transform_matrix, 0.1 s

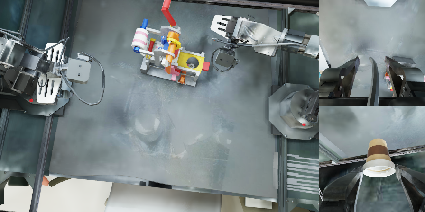R 239 -195 156, 48 -16 -86, 27 96 -3, 50. L -31 281 247, 1 -23 -97, 100 1 1, 47. Camera -196 22 919, 19 1 -98, 9 -100 1
right matrix: -0.835 0.275 0.477 0.239 0.223 0.961 -0.164 -0.195 -0.504 -0.031 -0.863 0.156; gripper: 0.050
left matrix: -0.011 1.000 0.009 -0.031 0.974 0.013 -0.225 0.281 -0.226 0.006 -0.974 0.247; gripper: 0.047

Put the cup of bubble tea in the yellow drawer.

right matrix: -0.854 0.141 0.500 0.217 0.115 0.990 -0.083 -0.166 -0.507 -0.013 -0.862 0.171; gripper: 0.009
left matrix: -0.011 1.000 0.009 -0.031 0.975 0.013 -0.224 0.281 -0.224 0.006 -0.975 0.247; gripper: 0.048
